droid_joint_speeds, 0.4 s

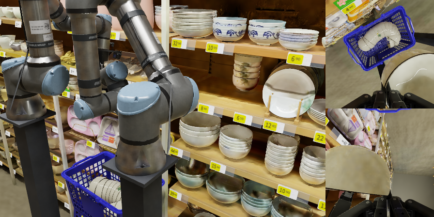R joints -10 -131 -140 64 86 172, 252 212 67, 23 86 -45, -97 19 -15, 4. L joints -78 -89 -131 -64 92 43, 343 251 56, -25 -3 -97, -50 -85 15, 4. Camera -569 -807 485, 75 55 -38, 59 -80 0

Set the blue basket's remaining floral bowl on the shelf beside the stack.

[0.00, 0.00, 0.00, 0.00, 0.00, 0.00, 1.00, 0.00, 0.00, 0.01, -0.01, 0.00, 0.00, 0.67]
